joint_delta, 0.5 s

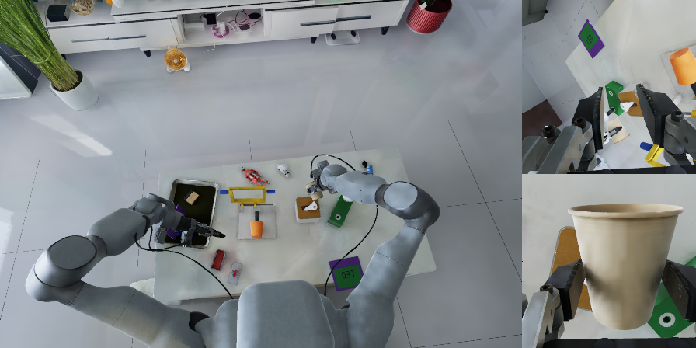R joints 44 57 -120 82 133 -32 11, 554 -257 181, 16 3 -99, 29 -96 2, 61. L joints -74 -42 146 -103 68 -27 -53, 332 174 358, -15 -76 -63, 42 52 -74, 27. Camera 69 29 1474, 42 -2 -91, -7 -100 -1

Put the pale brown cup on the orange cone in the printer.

R521479490585573540485493 L500500500500500500500499
